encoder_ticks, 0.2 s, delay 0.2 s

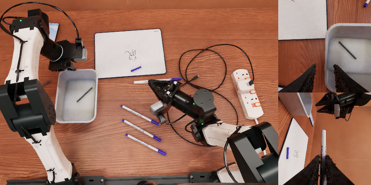R joints 23 91 20 66 -32 -89, 316 -26 170, 59 80 -6, 8 2 100, 8. L joints 9 124 110 -77 21 101, 418 254 125, 3 -36 -93, -100 1 -4, 28. Camera 7 24 905, 35 -1 -93, -3 -100 0
2308,3083,2272,2802,1684,1032,8,2149,3455,3298,1167,2284,3193,28

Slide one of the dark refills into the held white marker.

2308,3083,2272,2802,1684,1032,0,2241,3382,3225,1179,2330,3192,19
